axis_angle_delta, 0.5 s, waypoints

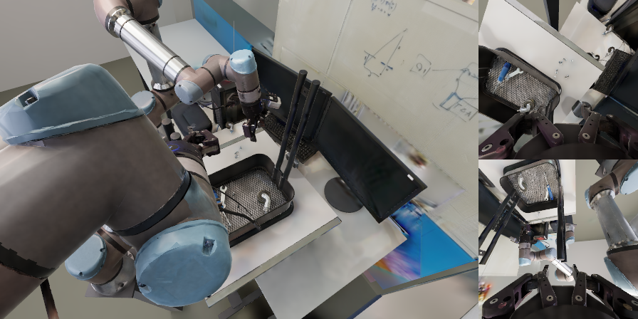R 313 -197 590, -27 85 -46, -95 -30 0, 55. L 508 141 226, 23 -10 -97, 46 89 2, 80. Camera 438 -502 941, -1 58 -81, 100 2 0

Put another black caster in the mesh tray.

right position: 0.0 0.0 0.0; rotation: 0.69 -0.24 -0.68 0.1; gripper: 5.5
left position: 14.1 12.3 -13.8; rotation: -0.44 -0.43 0.79 10.1
